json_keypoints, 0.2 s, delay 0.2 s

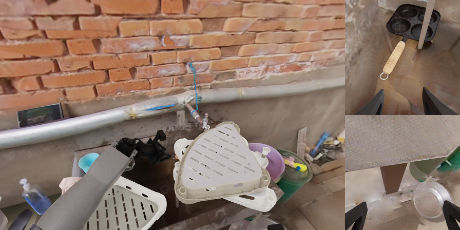R 387 -299 21, 80 -5 -59, 4 -99 14, 89. L 692 72 145, 37 -73 -57, -90 -44 -1, 46. Base. Camera 152 58 757, 81 -2 -59, -2 -100 1
{"right": {"points": [290.8, -292.5, 92.3, 385.1, -245.0, 13.4, 389.0, -353.0, 28.6]}, "left": {"points": [647.7, 160.5, 213.8, 662.5, 57.7, 145.0, 722.0, 87.2, 145.8]}, "base": [0.0, 0.0, 0.000]}

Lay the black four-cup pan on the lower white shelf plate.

{"right": {"points": [290.9, -292.6, 92.3, 385.2, -245.2, 13.4, 389.1, -353.2, 28.6]}, "left": {"points": [680.7, 137.7, 186.8, 685.8, 36.0, 115.3, 747.1, 60.1, 115.7]}}
